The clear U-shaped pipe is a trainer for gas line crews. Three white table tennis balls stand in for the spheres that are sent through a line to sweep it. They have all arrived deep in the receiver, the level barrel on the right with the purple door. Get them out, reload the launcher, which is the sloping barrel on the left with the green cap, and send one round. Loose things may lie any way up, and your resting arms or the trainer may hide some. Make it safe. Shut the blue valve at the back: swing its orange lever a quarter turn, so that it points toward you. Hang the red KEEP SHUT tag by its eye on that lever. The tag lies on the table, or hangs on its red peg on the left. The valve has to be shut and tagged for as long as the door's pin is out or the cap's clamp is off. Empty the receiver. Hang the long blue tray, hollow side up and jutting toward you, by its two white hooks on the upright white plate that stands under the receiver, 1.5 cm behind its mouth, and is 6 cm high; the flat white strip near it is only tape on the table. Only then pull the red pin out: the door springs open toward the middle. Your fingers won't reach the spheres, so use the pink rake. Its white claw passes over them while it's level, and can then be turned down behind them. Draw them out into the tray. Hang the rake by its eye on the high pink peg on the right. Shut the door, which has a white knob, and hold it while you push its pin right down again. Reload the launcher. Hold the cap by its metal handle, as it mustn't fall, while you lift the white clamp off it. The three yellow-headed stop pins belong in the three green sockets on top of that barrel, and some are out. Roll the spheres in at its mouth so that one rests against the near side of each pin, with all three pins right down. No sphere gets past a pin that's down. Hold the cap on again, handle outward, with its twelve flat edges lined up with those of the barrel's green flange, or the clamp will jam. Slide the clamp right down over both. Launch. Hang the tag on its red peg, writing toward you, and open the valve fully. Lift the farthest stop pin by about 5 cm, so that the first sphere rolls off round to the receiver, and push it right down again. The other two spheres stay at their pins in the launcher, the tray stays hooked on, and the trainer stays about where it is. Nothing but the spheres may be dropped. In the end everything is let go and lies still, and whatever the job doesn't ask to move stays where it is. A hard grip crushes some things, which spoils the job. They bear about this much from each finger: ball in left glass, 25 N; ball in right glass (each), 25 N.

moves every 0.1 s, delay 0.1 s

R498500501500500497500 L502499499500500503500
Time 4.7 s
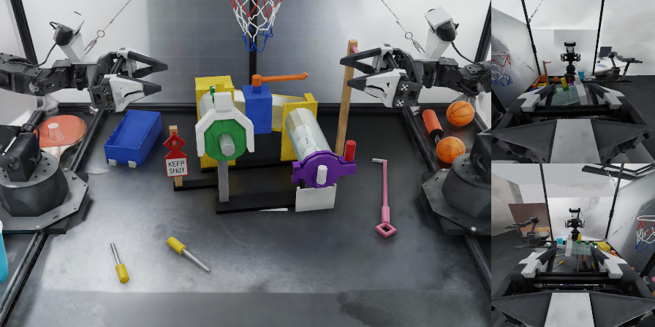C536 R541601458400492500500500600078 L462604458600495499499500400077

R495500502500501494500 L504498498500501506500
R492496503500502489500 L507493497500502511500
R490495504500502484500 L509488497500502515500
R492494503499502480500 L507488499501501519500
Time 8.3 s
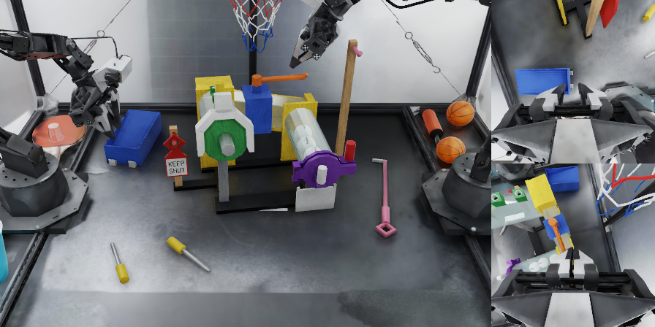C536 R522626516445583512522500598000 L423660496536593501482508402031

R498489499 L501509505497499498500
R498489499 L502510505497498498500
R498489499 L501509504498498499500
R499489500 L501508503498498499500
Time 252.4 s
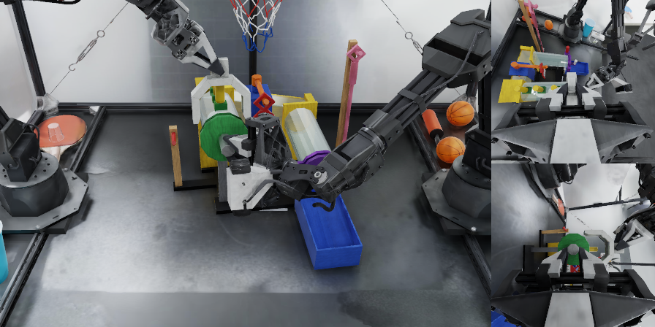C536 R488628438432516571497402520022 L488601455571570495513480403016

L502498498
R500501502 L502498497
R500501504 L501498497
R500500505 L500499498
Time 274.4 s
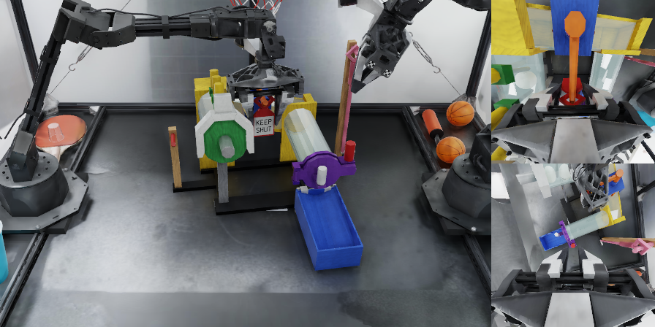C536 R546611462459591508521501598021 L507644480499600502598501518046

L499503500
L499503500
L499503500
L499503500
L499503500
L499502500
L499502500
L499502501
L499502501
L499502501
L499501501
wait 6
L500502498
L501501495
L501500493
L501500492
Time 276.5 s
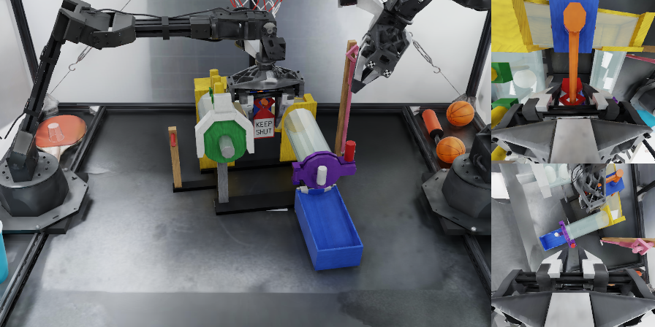C536 R546611462459591508521501598021 L507644479499600502599501516046

L501501495
L501501495
L501501495
L501501495
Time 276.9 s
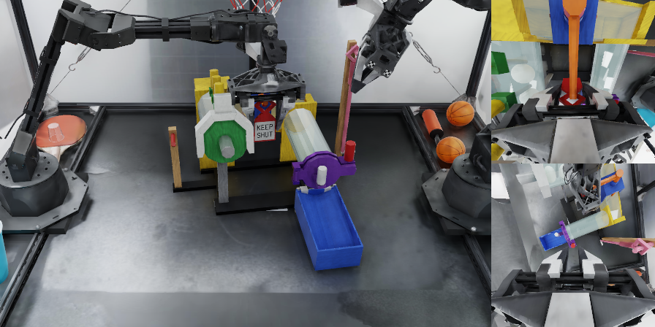C536 R546611462459591508521501598021 L507644476499600502599501516046

L501501496
hold
hold
L499501502
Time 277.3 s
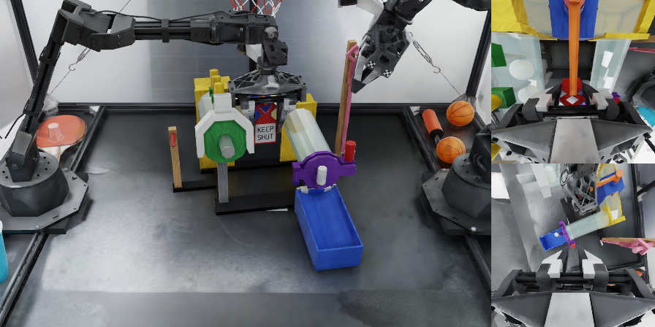C536 R546611462459591508521501598021 L508644474499600502599501516046

L500501502
L500501502
L500500502
L500500502
L500500502
L500500502
L500500502
L500500502
L500500502
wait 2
L501490500
L502480498500502500490
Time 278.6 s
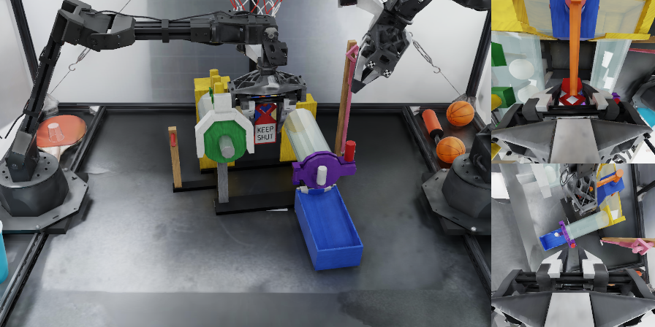C536 R546611462459591508521501598021 L507644474498600502599502517046

L504462497500503497490
L505450496499504494490
L503442495500504488490
L501436495500503482490
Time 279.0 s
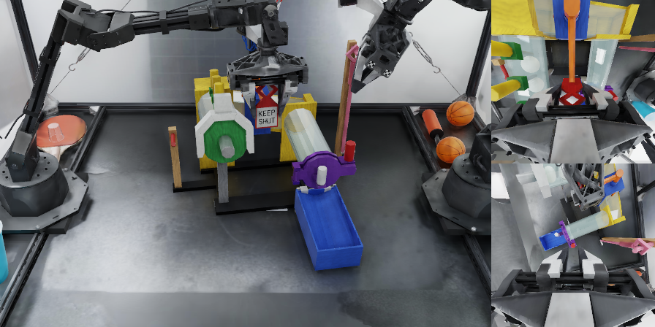C536 R546611462459591508521501598021 L508633474501600501599498515046

L497434495500503477490
L495436495500502476490
L482444494499502477490
L472450493498503479490
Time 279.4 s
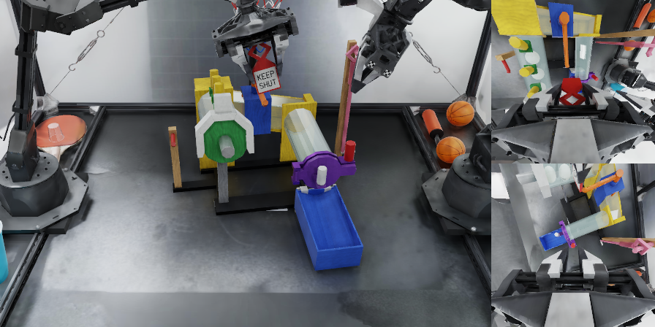C536 R546611462459591508521501598021 L507611472527596501595473513046

L465463493498503483490
L464476494498502488490
L464484495498502491490
L478493498499501495490
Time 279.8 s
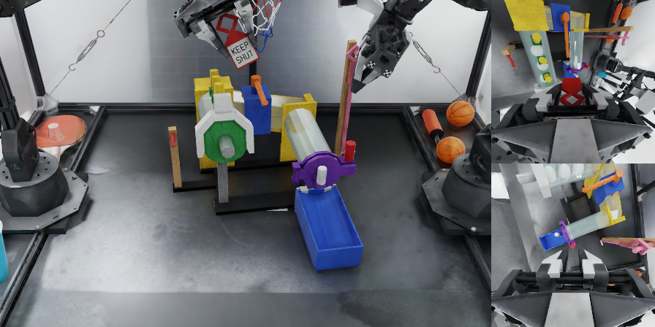C536 R546611462459591508521501598021 L493596469547588497588453511046

L477497498499501496490
L472501496498502497490
L464499495498502496490
L477500497499501498490
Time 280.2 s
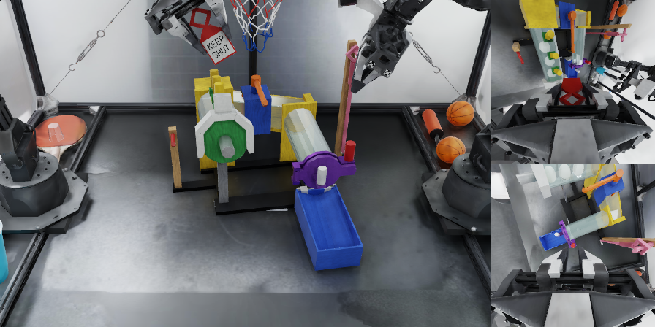C536 R546611462459591508521501598021 L484593467552586495585449511046

L478508496498502498490
L475517493497502499490
L469520492496502498490
L474528490496503500490
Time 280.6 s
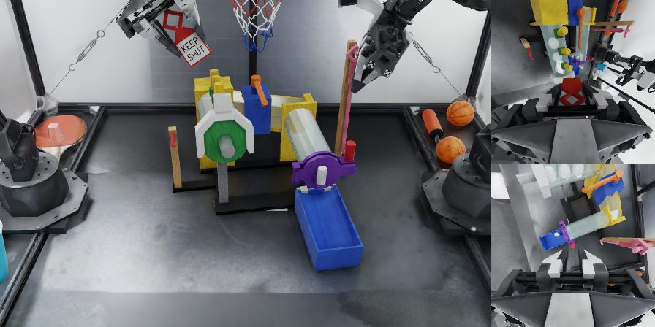C536 R546611462459591508521501598021 L473594464555583492583446511046

L479536490495503501490
L483541490495503502490
L491530495497502502490
L495531495497501503490
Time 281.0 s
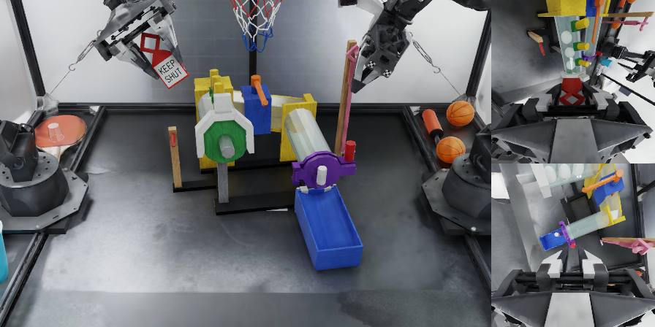C536 R546611462459591508521501598021 L464603460556582486583445510046

L495538493496502504490
L494545492496502504490
L497533495497502503490
L500534496498501503490
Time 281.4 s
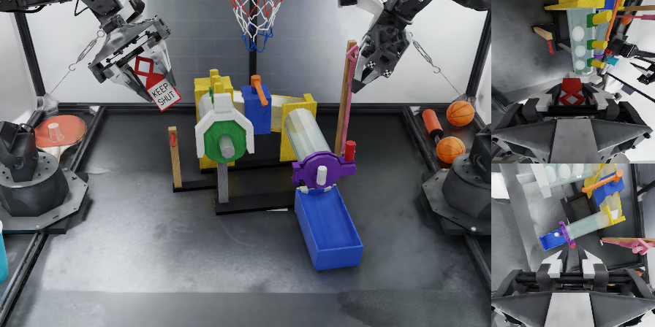C536 R546611462459591508521501598021 L460614458554582482584447511046

L502540495497501504490
L502547493497502505490
L503534494498502504490
L507535495498501504490
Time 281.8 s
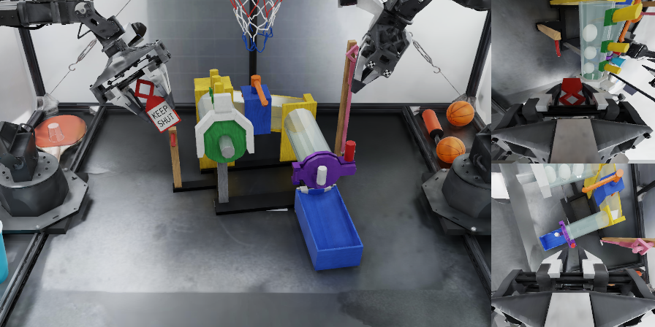C536 R546611462459591508521501598021 L460624456553582480585448512046

L511541494498501505490
L512548494499501505490
L509536495499502504490
L509534496499501504490
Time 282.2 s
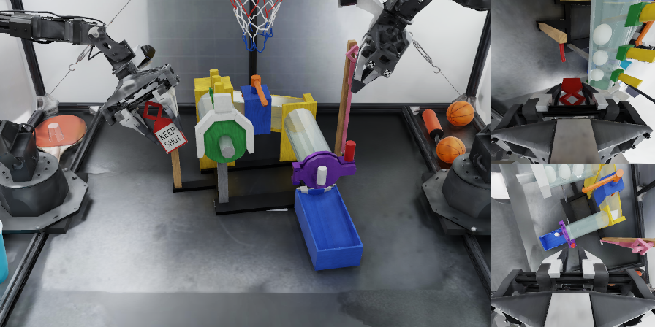C536 R546611462459591508521501598021 L462635455551583479586450512046

L510536497499501505490
L510538498499501505490
L508533498499501504490
L507529499500501504490
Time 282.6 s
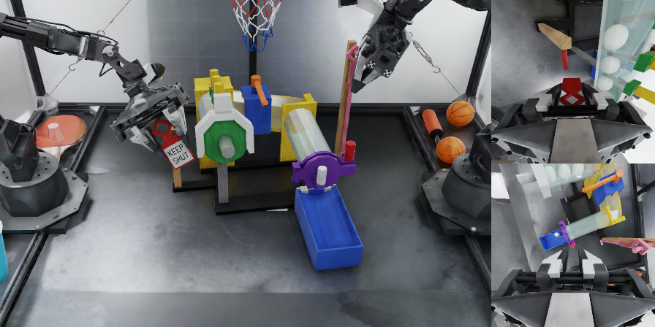C536 R546611462459591508521501598021 L466645455549584478587452512046

L505526499500501503490
L504522499500501503490
L503520499499501503490
L502518499499501503490
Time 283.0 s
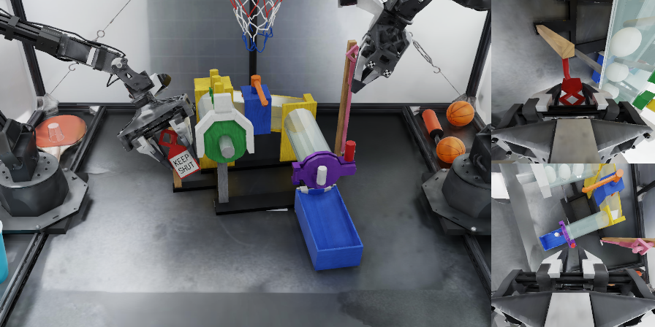C536 R546611462459591508521501598021 L468650455549584478587453512046

L502518500499500504490
L502518501500500503490
L502517501500500503490
L501515500
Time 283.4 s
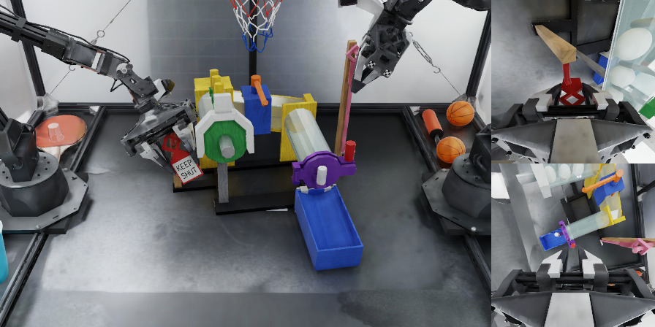C536 R546611462459591508521501598021 L469653455548585478588453512046

L499513500499501503490
L499510500
L498510500499500503490
L498510501500499503490
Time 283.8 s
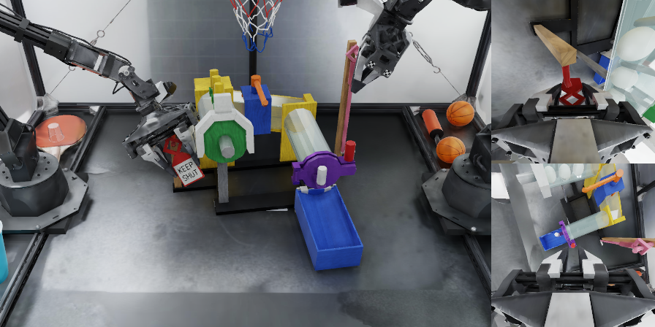C536 R546611462459591508521501598021 L469654455548585477588453511046

L498510501500500503490
L499510501499500503490
L499509500
L499509501
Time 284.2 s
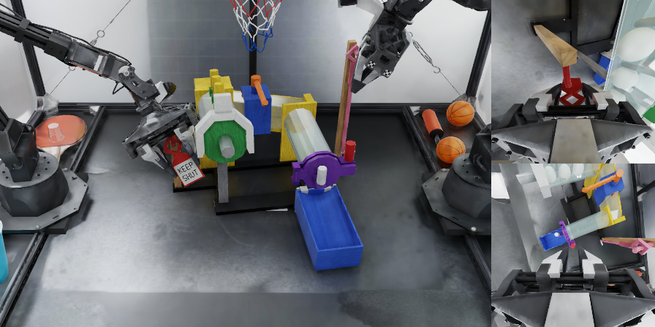C536 R546611462459591508521501598021 L469654455548585477588454511046

L499509501
L499509501
L499509502
L499509502
L499509502
L499509502
L499509501
L499506501
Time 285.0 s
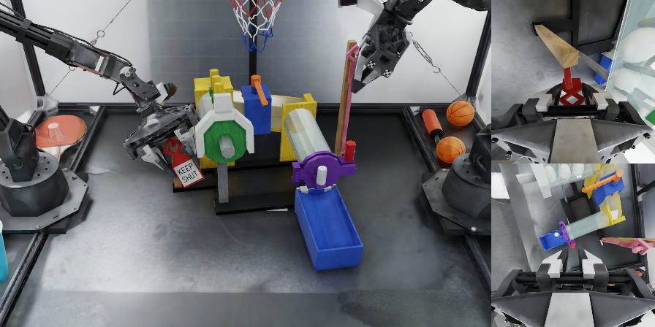C536 R546611462459591508521501598021 L469655455547585477588454511046

L499506501
L499506501
L499506501
L499506501
L499506501
L499504501
L499504501
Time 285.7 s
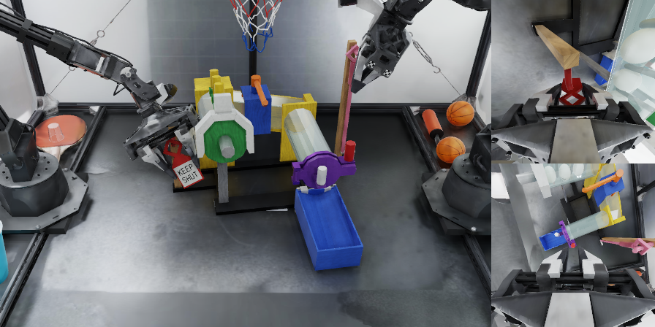C536 R546611462459591508521501598021 L469655455547585476588455511046

L499504501
L500503501
L500503501
L499504501
L499504500
L500503501
L500503501
L500503501
L500503501
L500503501
L500503501
R491501504 L499504504
R483503509 L498505508
R472503515501500500494 L497506509
R466503519501501501494 L497506509
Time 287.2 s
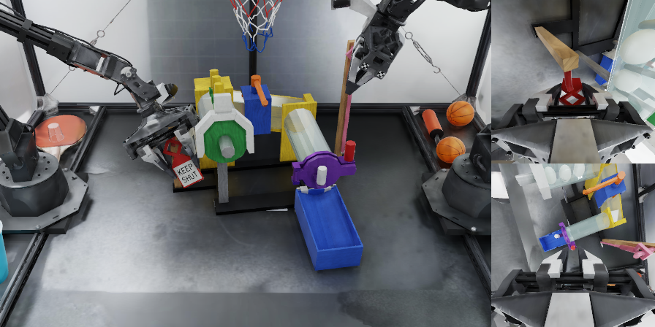C536 R542613463460591508520500598020 L469656455547585476588454509046

R466503518500501501492 L498505508
R465503518500500501491 L499502504
R464502518500500501494
R462502519
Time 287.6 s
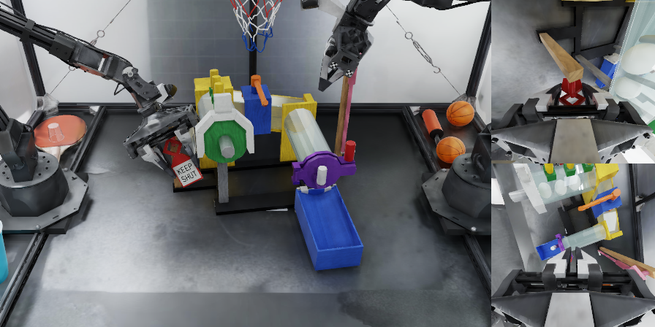C536 R530615469460591508520500598007 L468657458546586477589456511046

R462503520500500501495
R462502520500500501495
R462502521
R463501520
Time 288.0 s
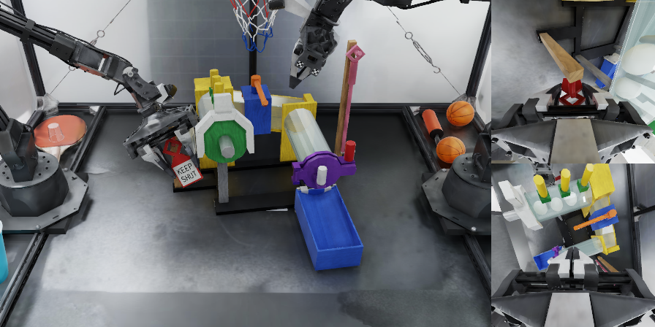C536 R517618475461592508520500598000 L468657458546586476589456511046

R466500518
R471498515500501503504
R477497513
R484496510
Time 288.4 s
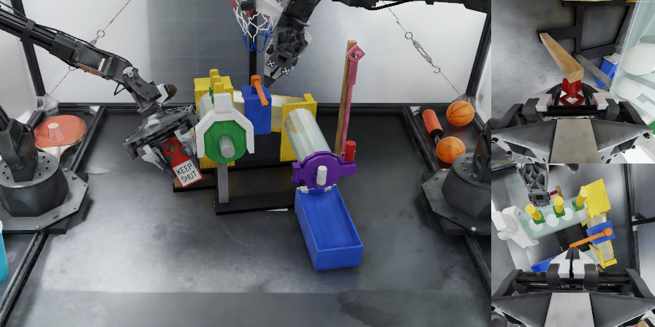C536 R506620481461592508520500598000 L468657458546586476589456511046

R489498508
R492500506
R494501505
R495500505
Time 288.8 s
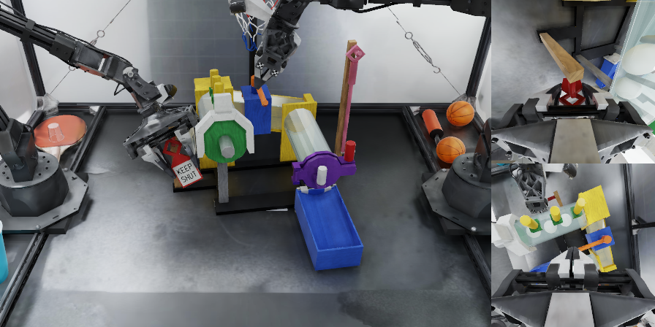C536 R501623483460591508520500598000 L468657458546586476589456511046

R495501504
R496501504
R496501505
R497500505
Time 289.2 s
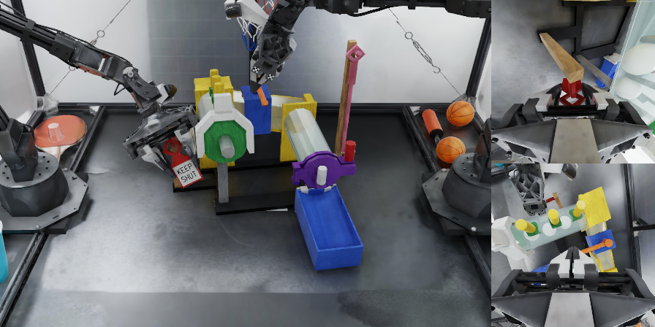C536 R500625483460591508520500598000 L468657458546586476589456511046

R499498504
R500495503
R501495502
R501495502
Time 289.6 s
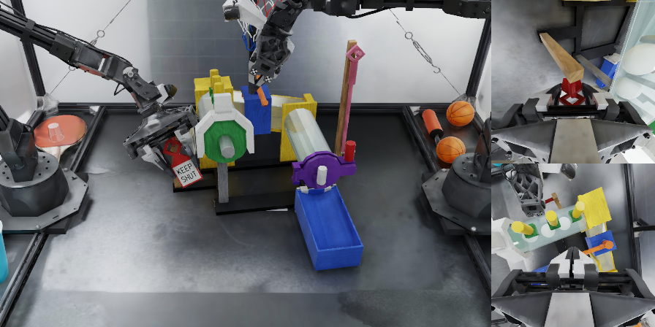C536 R499626484460591508520500598000 L468657458546586476589456511046

R501494502
R501495502
R501495502
R501495502
R501495501
R501495501
R501495501
R501495500
R501496500
R501496500
R501496500
R501496500
R501496500
R501496500
R501496500
R500498500
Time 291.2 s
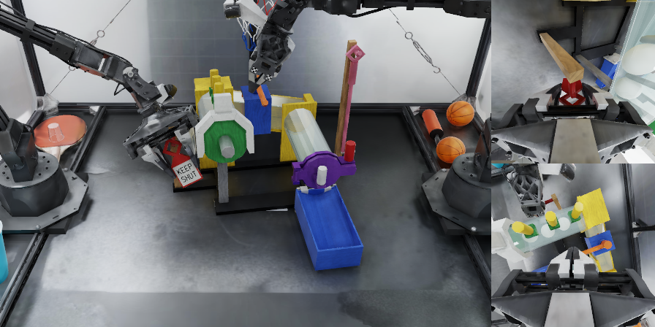C536 R499625484459591508521500598000 L468657458546586476589456511046

hold
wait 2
L500500504
L500500509
L500501511
